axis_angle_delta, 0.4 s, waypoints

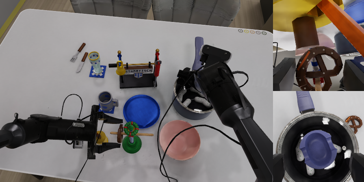R 471 -190 165, 50 -14 -86, -27 -96 0, 78. L 301 51 93, 21 -87 -44, 96 11 24, 57. Camera 116 -37 698, 49 7 -87, 14 -99 0

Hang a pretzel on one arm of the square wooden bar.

right position: 0.0 0.0 0.0; rotation: -0.66 -0.74 0.12 0.1; gripper: 7.8
left position: 0.1 -0.2 -0.1; rotation: -0.85 0.04 0.53 0.3; gripper: 1.6
